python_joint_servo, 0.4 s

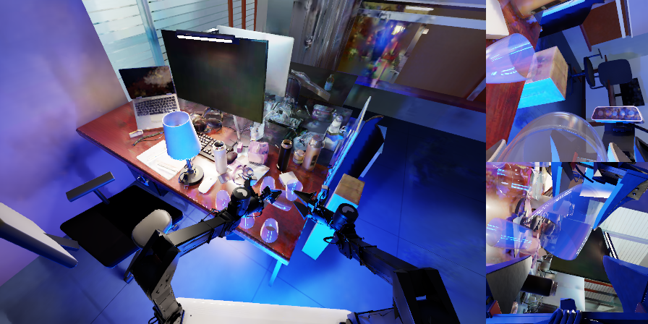R joints 8 86 38 45 -42 74, 387 -124 189, 63 77 -6, -13 18 98, 87. L joints -35 99 61 25 17 -64, 394 -41 190, 58 -78 -23, -15 -37 92, 65. Camera -52 56 846, 69 4 -73, 6 -100 0
right.servo_j([0.143, 1.506, 0.661, 0.790, -0.736, 1.295])
right.gripper.move(0.087)
left.servo_j([-0.613, 1.721, 1.061, 0.431, 0.302, -1.125])
left.gripper.move(0.065)

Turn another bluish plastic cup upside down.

right.servo_j([0.097, 1.502, 0.694, 0.615, -0.671, 0.914])
right.gripper.move(0.088)
left.servo_j([-0.661, 1.787, 1.217, 0.167, 0.200, -0.821])
left.gripper.move(0.045)
